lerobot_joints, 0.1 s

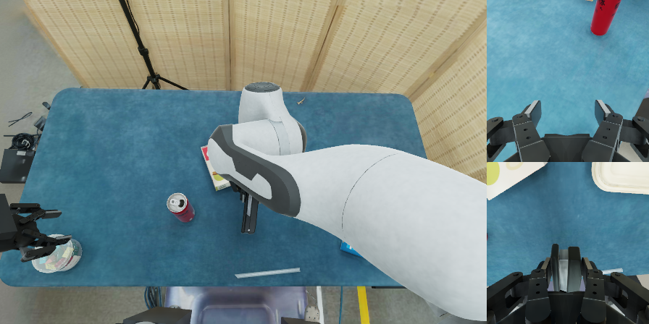R joints 13 16 14 -120 7 113 -21, 412 -5 142, -41 -2 -91, -1 -100 2, 36. L joints 25 -20 28 -158 -27 130 76, 281 467 177, 31 -40 -86, -77 -64 2, 64. Camera 209 17 840, 40 1 -92, 9 -100 2
{"right_j1.pos": 13.1, "right_j2.pos": 15.7, "right_j3.pos": 13.8, "right_j4.pos": -119.7, "right_j5.pos": 6.6, "right_j6.pos": 112.6, "right_j7.pos": -21.0, "right_grip.pos": 42, "left_j1.pos": 25.4, "left_j2.pos": -19.7, "left_j3.pos": 28.4, "left_j4.pos": -157.7, "left_j5.pos": -26.8, "left_j6.pos": 129.6, "left_j7.pos": 75.7, "left_grip.pos": 76}

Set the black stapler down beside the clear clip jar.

{"right_j1.pos": 14.1, "right_j2.pos": 16.3, "right_j3.pos": 14.7, "right_j4.pos": -114.5, "right_j5.pos": 10.6, "right_j6.pos": 109.3, "right_j7.pos": -15.2, "right_grip.pos": 0, "left_j1.pos": 25.1, "left_j2.pos": -24.0, "left_j3.pos": 24.0, "left_j4.pos": -161.4, "left_j5.pos": -26.0, "left_j6.pos": 133.6, "left_j7.pos": 69.5, "left_grip.pos": 76}
